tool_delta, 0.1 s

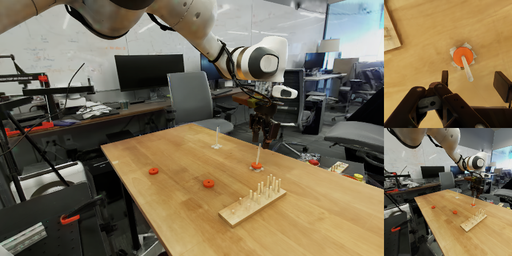R 231 272 634, -9 100 -2, -24 0 97, 59. Camera 371, -2 30 95, 100 6 0

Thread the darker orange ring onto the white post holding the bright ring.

R542509486500501500526
